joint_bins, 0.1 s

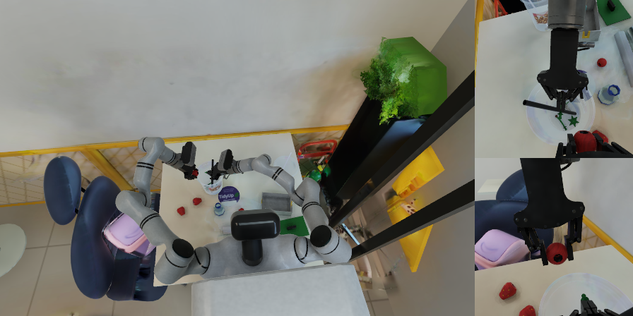R joints 66 112 -106 -55 -105 -50 137, 450 151 177, 25 75 -61, 96 -29 4, 3. L joints -58 -71 100 55 93 98 -98, 426 217 230, 9 -35 -93, -98 16 -15, 31. Camera -148 41 1277, 52 -3 -85, -9 -100 -2

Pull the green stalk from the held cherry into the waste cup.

129 126 125 128 131 129 128 0 128 128 128 128 128 128 128 0
